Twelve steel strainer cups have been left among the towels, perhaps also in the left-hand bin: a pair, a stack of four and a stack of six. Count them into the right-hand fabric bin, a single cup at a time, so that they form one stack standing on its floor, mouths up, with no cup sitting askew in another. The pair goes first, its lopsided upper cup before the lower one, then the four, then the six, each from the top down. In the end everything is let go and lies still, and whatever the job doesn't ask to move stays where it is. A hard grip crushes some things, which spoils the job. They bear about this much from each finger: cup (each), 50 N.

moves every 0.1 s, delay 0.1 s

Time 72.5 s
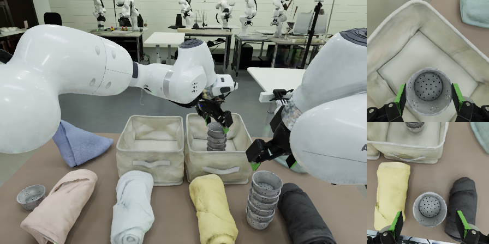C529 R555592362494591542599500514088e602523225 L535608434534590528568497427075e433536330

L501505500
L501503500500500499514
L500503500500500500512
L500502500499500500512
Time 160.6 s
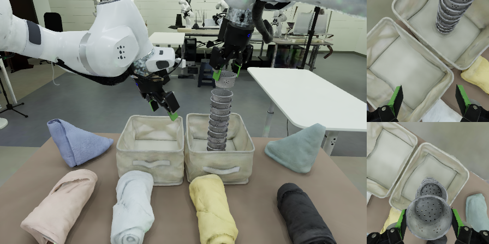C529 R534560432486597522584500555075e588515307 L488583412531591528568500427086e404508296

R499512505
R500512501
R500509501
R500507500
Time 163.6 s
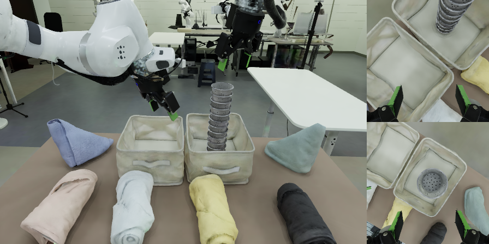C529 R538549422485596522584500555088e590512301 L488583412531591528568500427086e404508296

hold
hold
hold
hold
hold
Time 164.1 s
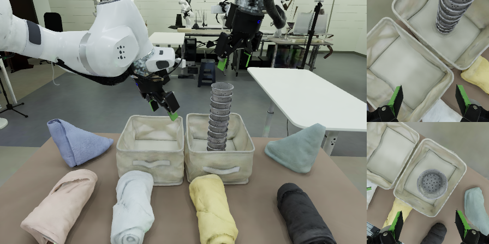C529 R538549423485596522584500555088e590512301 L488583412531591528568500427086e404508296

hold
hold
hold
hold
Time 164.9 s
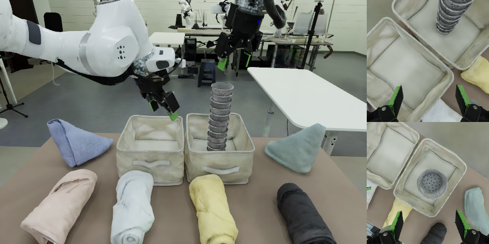C529 R538549423485596522584500555088e590512301 L488583412531591528568500427086e404508296

hold
hold
hold
hold
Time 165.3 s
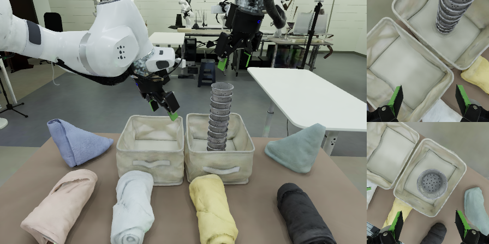C529 R538549423485596522584500555088e590512301 L488583412531591528568500427086e404508296

done
